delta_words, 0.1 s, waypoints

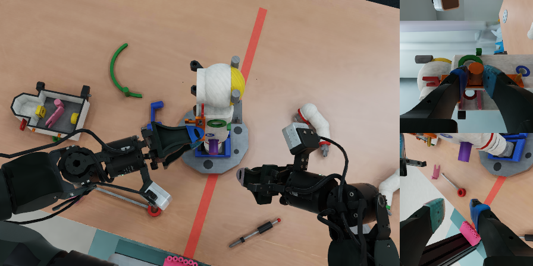R 82 720 163, -68 64 36, 72 67 18, 25. L -4 681 220, 96 1 29, -1 100 2, 14. Camera 912, 0 95 31, 100 0 0

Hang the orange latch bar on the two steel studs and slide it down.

R right 0 tipaway 0 open 1 L down 1 away 2 tipaway 0 close 14
